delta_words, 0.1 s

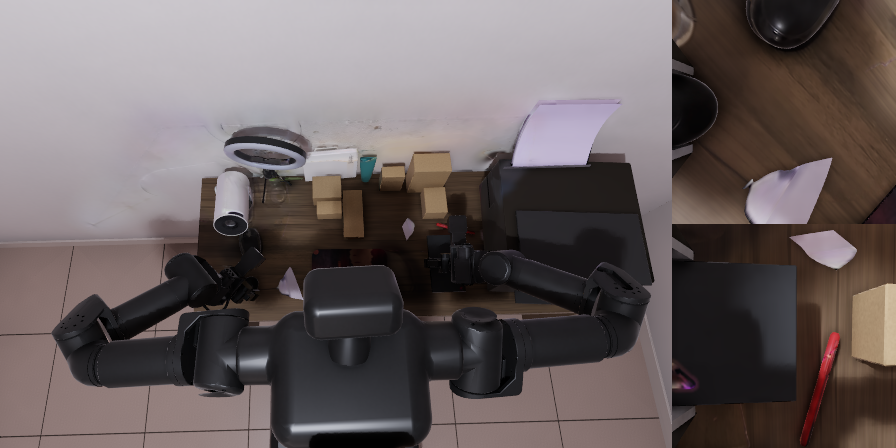R 320 1274 322, -1 96 27, 100 0 4, 96. L -265 1315 255, 18 97 18, 72 0 -69, 52. Camera 1332, 0 95 33, 100 0 0

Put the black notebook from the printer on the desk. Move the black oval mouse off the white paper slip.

R right 2 down 40 near 15 tipnear 1 close 11 L right 0 tipaway 0 close 11
